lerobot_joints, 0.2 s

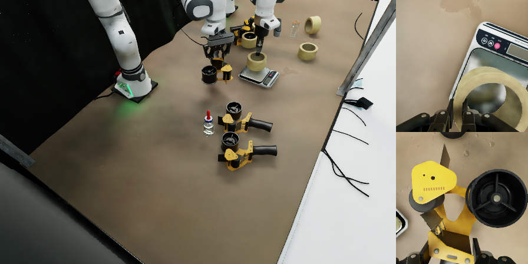R joints 58 -7 -20 -147 -9 140 88, 359 -261 156, 4 -5 -100, -69 -72 1, 59. L joints -41 49 -13 -70 12 117 -75, 497 -38 114, -1 0 -100, 35 -94 0, 15. Camera 851 -1134 867, -37 48 -80, 84 54 -6
{"right_j1.pos": 57.6, "right_j2.pos": -7.1, "right_j3.pos": -19.9, "right_j4.pos": -147.0, "right_j5.pos": -9.1, "right_j6.pos": 140.5, "right_j7.pos": 88.2, "right_grip.pos": 66, "left_j1.pos": -40.7, "left_j2.pos": 49.3, "left_j3.pos": -13.0, "left_j4.pos": -69.9, "left_j5.pos": 11.8, "left_j6.pos": 117.3, "left_j7.pos": -74.9, "left_grip.pos": 17}

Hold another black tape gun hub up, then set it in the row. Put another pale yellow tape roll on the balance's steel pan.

{"right_j1.pos": 61.3, "right_j2.pos": -6.0, "right_j3.pos": -18.4, "right_j4.pos": -147.4, "right_j5.pos": -8.6, "right_j6.pos": 143.3, "right_j7.pos": 75.7, "right_grip.pos": 21, "left_j1.pos": -42.1, "left_j2.pos": 53.4, "left_j3.pos": -12.5, "left_j4.pos": -65.6, "left_j5.pos": 12.5, "left_j6.pos": 117.3, "left_j7.pos": -75.6, "left_grip.pos": 1}
